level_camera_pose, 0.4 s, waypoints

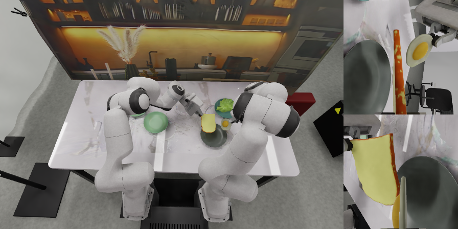R 355 1039 592, -76 62 -18, 61 78 14, 4. L 167 1051 654, 68 33 -66, 23 -94 -24, 8. Camera 1183, -2 85 53, 100 2 0
R589760398424562482561578514004 L542763413568533434523406476008

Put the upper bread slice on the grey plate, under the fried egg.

R589760398424562483560578514001 L543764413564535432525406475009
